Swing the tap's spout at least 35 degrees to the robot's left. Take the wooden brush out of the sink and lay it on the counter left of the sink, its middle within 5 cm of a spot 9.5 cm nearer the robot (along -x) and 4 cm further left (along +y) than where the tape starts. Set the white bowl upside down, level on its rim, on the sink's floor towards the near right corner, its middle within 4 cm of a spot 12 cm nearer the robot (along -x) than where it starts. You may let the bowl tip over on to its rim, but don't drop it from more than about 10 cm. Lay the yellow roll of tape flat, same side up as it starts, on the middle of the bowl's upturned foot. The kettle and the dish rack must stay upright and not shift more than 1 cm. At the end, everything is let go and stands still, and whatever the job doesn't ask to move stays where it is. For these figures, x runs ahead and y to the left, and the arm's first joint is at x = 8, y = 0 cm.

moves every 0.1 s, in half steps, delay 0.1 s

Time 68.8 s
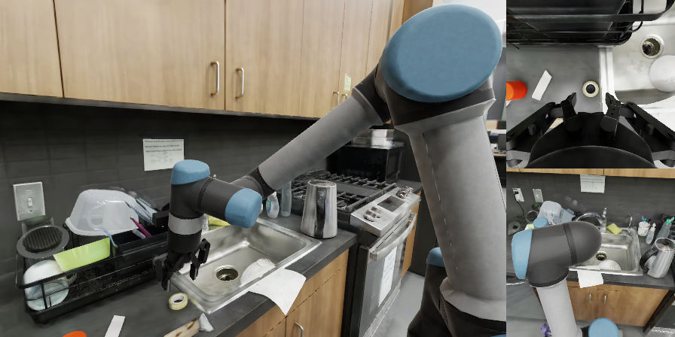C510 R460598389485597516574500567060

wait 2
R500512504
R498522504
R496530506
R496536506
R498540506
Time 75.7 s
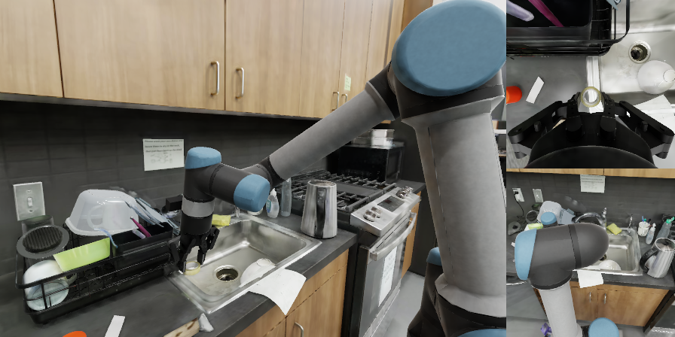C510 R464592398485597517574500567042

R498506496
R500504498
hold
hold
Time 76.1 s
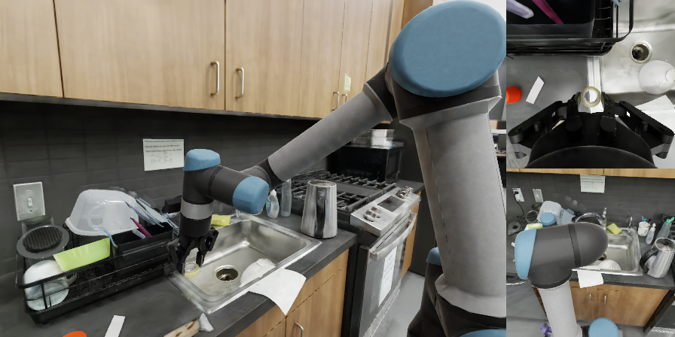C510 R464593398485597517574500567042

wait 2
R509504520
R529516571498500498490
R563534641
R606554713
R597548688
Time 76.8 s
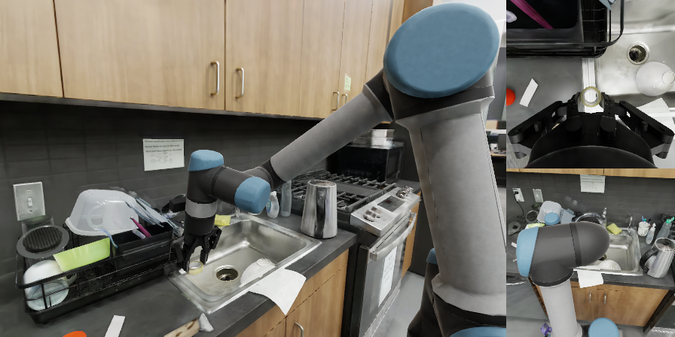C510 R468596408485597517574500567042

R637560724
R608546665
R647556695
R682562710
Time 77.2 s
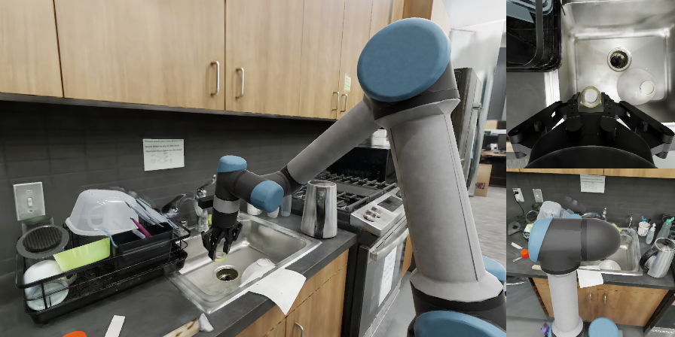C510 R480601430485598516574500567042

R656552669
R676552668
R669548644
R648540615
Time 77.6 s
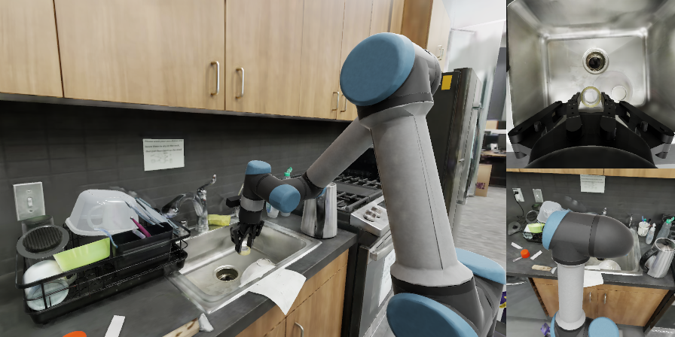C510 R502608454485598516574500567042

R608530579
R568520547
R537512524
R519506511
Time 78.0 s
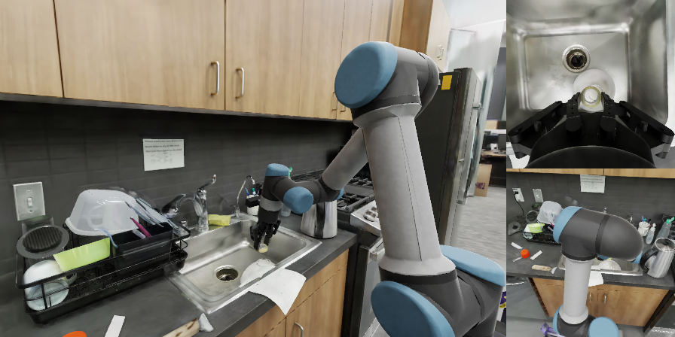C510 R514611464485598516574500567042

R508504504
hold
R496500496
R494498496
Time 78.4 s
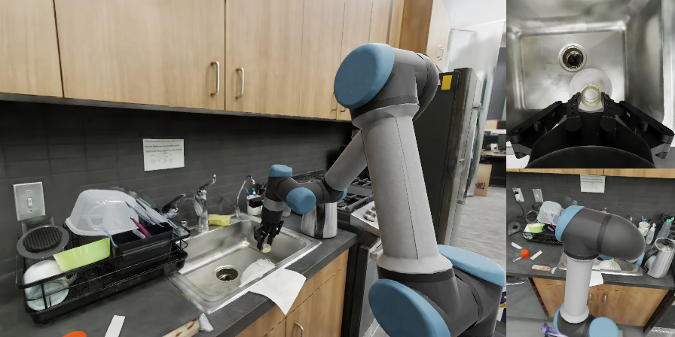C510 R516612465485598516574500567042

R494498496
R494498496
R496498496
R496498498
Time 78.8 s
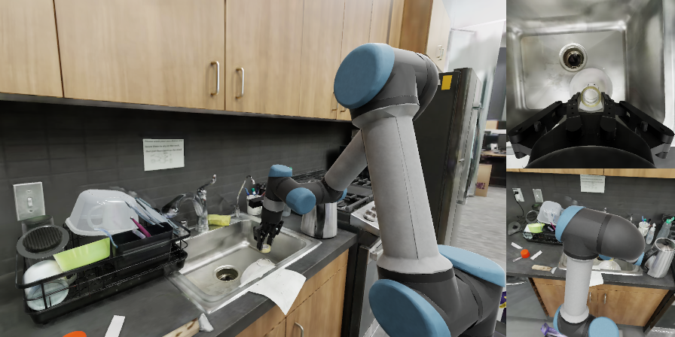C510 R515612464485598516574500567042

hold
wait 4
R502508502
R502518504
R502524504
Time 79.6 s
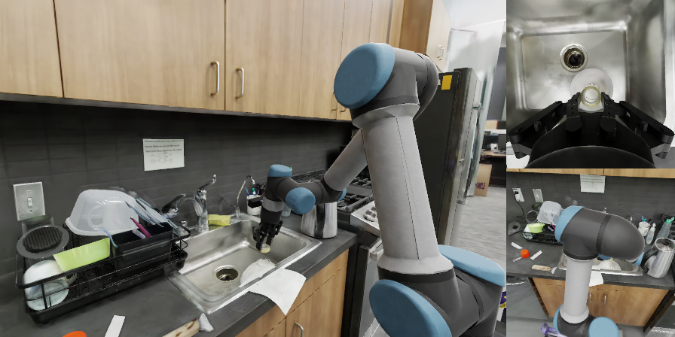C510 R515612464485598516574500567042

R504530504
R504532502
R504532502
R504530502
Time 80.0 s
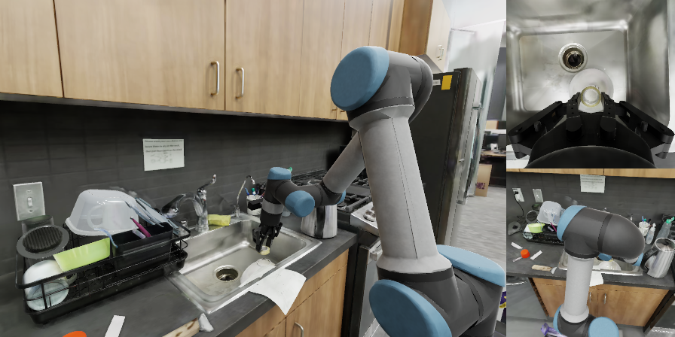C510 R515615465485598516574500567042

R504524500
R506524500
R506522500
R506522500
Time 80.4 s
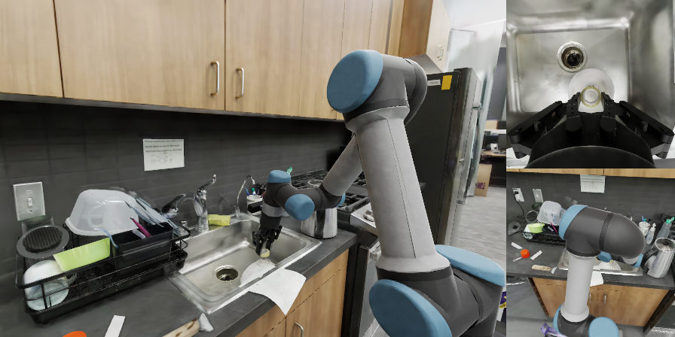C510 R515617465485598516574500567042

R506522500
R504520498
R504518498
R504518498
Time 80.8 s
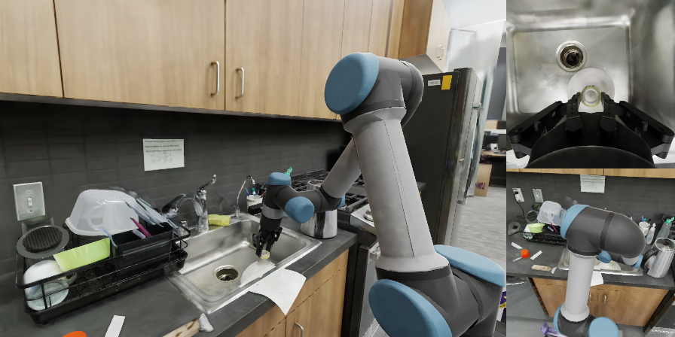C510 R515619465485598516574500567042

R504516498
R504516498
R504514498
R504514498
